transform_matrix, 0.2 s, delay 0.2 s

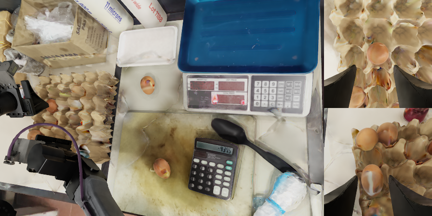R 289 416 116, 15 95 -27, 99 -16 -1, 46. L 432 476 137, 50 2 -87, 3 -100 -1, 57. Camera 290 -200 744, 19 38 -90, 8 -92 -37
right matrix: 0.049 0.987 0.151 0.289 0.264 -0.159 0.951 0.416 0.963 -0.007 -0.268 0.116; gripper: 0.046
left matrix: 0.866 0.028 0.499 0.432 0.021 -1.000 0.020 0.476 0.499 -0.007 -0.866 0.137; gripper: 0.057

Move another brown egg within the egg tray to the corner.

right matrix: 0.083 0.959 0.272 0.285 0.286 -0.284 0.915 0.351 0.955 0.001 -0.298 0.161; gripper: 0.045
left matrix: 0.867 0.028 0.498 0.432 0.020 -1.000 0.020 0.477 0.498 -0.007 -0.867 0.137; gripper: 0.058
